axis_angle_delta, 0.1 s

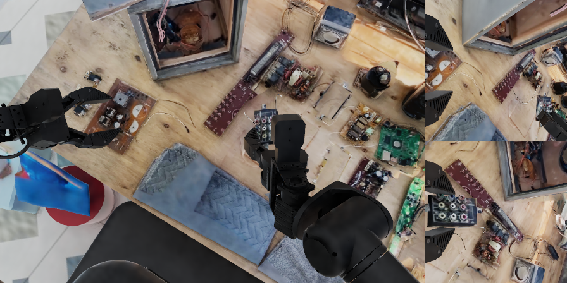R 403 34 110, 48 40 -78, 59 -81 -5, 51. L 260 328 129, 60 -36 -71, -65 -75 -17, 61. Camera 162 19 1003, 18 11 -98, 53 -85 0

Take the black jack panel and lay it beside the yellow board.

right position: -3.5 2.3 2.2; rotation: -0.15 -0.18 0.97 13.9; gripper: 1.0
left position: 0.0 -3.8 2.3; rotation: 0.18 -0.15 -0.97 13.8; gripper: 6.2
